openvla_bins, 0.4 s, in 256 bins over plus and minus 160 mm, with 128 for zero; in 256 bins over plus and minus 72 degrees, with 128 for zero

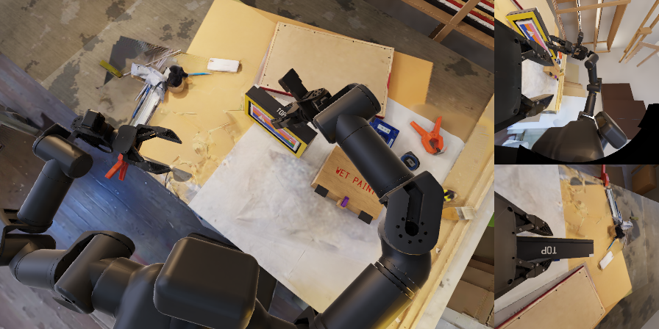R 114 -166 892, -38 -7 92, 68 -70 22, 58. L -189 -24 701, 96 28 -5, -28 93 -26, 75. Camera 957, 1 -29 -96

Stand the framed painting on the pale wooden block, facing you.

128 128 128 128 128 128 188 128 128 128 128 128 128 179
